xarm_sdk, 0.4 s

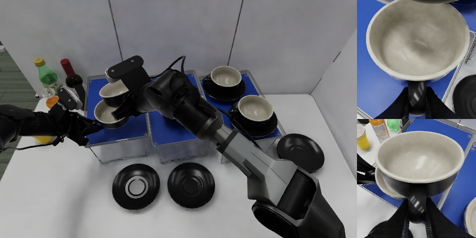R 390 128 300, 52 47 -71, 66 -75 -1, 15. L 391 258 195, 47 -53 -71, -75 -66 0, 15. Camera 1 8 732, 61 0 -79, 0 -100 0
right.set_servo_cartesian([390.3, 127.9, 299.8, -179.0, -44.8, 40.6])
right.set_gripper_position(124)
left.set_servo_cartesian([390.5, 258.3, 195.1, 180.0, -45.0, -48.7])
left.set_gripper_position(125)

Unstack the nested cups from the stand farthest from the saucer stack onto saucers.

right.set_servo_cartesian([379.0, 83.5, 307.0, -169.6, -55.0, 34.9])
right.set_gripper_position(0)
left.set_servo_cartesian([355.7, 236.8, 202.2, 180.3, -46.5, -44.4])
left.set_gripper_position(0)
